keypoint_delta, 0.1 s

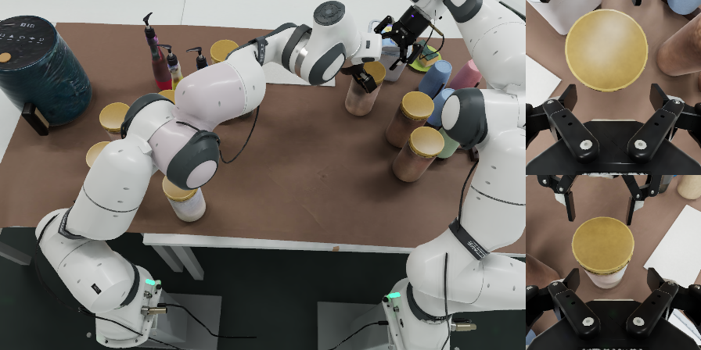R 353 904 831, -55 77 -34, -55 -3 84, 88. L 286 918 763, 41 89 19, 53 -6 -84, 87. Camera 1077, 0 90 44, 100 0 0

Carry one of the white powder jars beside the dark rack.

R501471493501496495501501494 L490461501496507510489493516
